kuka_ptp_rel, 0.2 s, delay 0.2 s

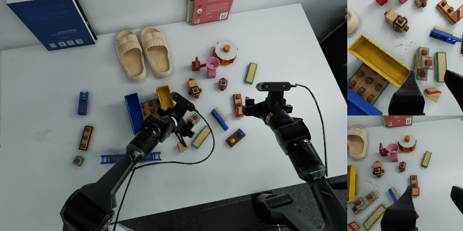R joints 3 68 -52 -13 35 21, 330 -309 217, 67 -12 -74, -17 -99 1, 67. L joints -44 112 -89 -9 41 8, 338 -68 117, 27 -42 -87, -76 -64 7, 54. Camera 118 13 930, 29 -6 -96, -19 -98 0

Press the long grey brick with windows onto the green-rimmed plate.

R: PTP_REL {A1 0.00, A2 0.06, A3 0.00, A4 0.00, A5 0.00, A6 -0.01}
R: GRIP(68.0)
L: PTP_REL {A1 -0.80, A2 0.78, A3 -1.03, A4 0.97, A5 0.42, A6 0.24}
L: GRIP(53.9)
